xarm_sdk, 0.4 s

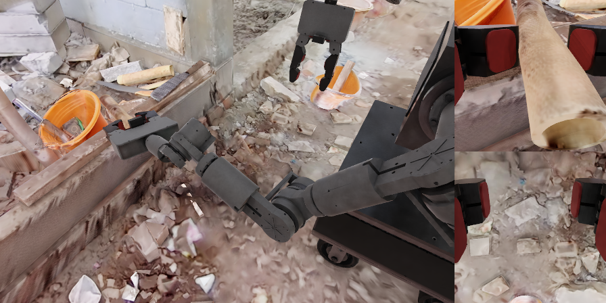R 438 -273 373, -1 24 -97, 100 7 0, 106. L 872 291 353, 83 -38 -41, -44 -90 -4, 19. Camera 135 823 1058, 37 -61 -70, -84 -54 2
right.set_servo_cartesian([438.0, -273.2, 373.0, 179.9, -13.9, 93.9])
right.set_gripper_position(849)
left.set_servo_cartesian([871.6, 290.5, 353.5, -174.2, -65.6, -31.3])
left.set_gripper_position(153)

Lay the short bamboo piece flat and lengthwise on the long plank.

right.set_servo_cartesian([436.9, -276.2, 372.0, 180.0, -14.0, 93.8])
left.set_servo_cartesian([871.2, 290.3, 350.0, -173.9, -65.6, -31.6])
left.set_gripper_position(79)
